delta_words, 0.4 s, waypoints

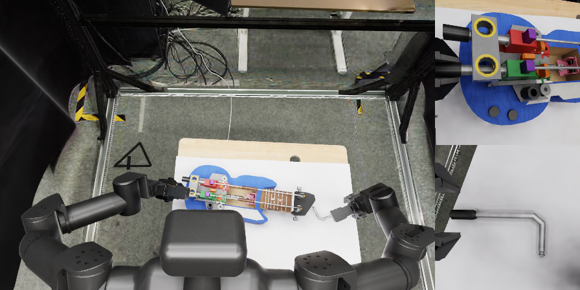R 583 1299 216, 13 99 5, -39 0 92, 54. L -132 1254 275, 45 88 13, -16 23 -96, 21. Camera 1364, 2 93 36, 100 -2 0

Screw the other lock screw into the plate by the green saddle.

R right 0 open 1 L right 3 up 2 near 2 tipaway 22 cw 2 tipright 4 close 21
